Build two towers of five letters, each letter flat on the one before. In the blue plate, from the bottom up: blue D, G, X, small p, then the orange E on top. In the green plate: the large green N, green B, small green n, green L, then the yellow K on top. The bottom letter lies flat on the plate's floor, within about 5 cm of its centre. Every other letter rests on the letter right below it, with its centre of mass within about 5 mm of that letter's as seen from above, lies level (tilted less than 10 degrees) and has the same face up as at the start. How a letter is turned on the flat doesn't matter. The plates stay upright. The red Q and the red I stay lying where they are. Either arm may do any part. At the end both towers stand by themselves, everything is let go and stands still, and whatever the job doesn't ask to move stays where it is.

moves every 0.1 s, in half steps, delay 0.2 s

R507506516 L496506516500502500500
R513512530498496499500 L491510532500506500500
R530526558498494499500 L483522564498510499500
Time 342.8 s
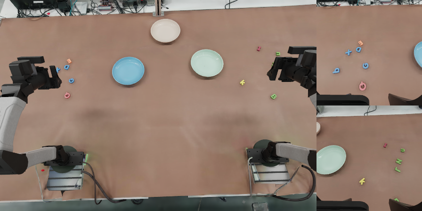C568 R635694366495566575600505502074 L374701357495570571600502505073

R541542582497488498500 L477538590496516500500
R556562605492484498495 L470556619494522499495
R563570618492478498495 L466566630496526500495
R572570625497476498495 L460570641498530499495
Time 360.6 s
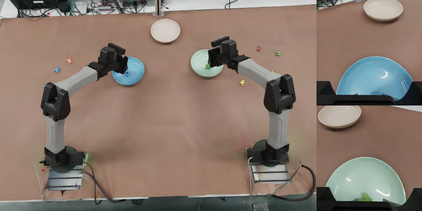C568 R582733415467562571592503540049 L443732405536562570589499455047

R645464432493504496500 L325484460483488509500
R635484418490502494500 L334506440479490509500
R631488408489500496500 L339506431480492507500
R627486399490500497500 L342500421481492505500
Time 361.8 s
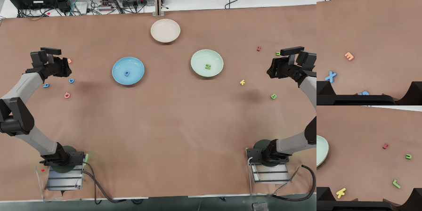C568 R654722380488567574599501516049 L367735387510574567599499486047

R524556387489496503500 L498518492509506500500
R507562417493492505500 L501502498509506500500
R496562441496492503500 L502498497507504499500
R490550469502490501500 L504498493505504498500
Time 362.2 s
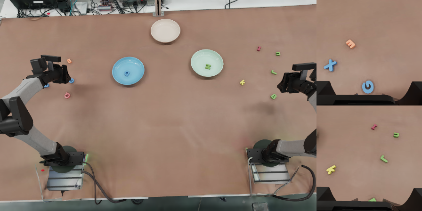C568 R664731363490571569599503511049 L366740385510574567599499486047

R490532490507490499500 L504500489
R494508506511492497500 L503502486
R497498510511494497500 L503500486
R493500505508494498500 L502498488
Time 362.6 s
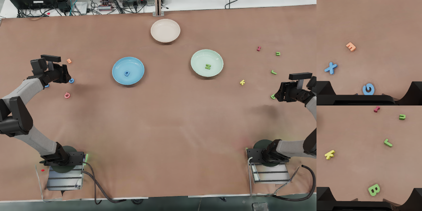C568 R663739358488573567599505513049 L366740386511572568599499485047

R491504500504494500500 L501490494
R490504497504494500500 L501486498
R490502497 L499484502
R494498499 L499488502
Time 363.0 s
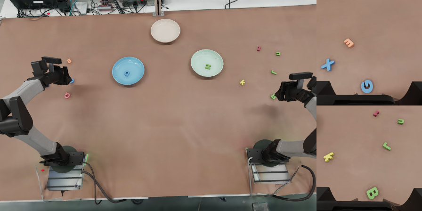C568 R663739359488572569599504514049 L366741384512573567599498484047

R497494501
R501490503
R499492502
R500494500
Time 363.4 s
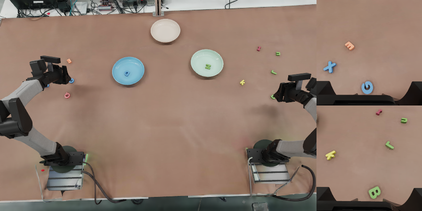C568 R662740359486571569599504515049 L366739384512572569599499484047

hold
hold
hold
hold
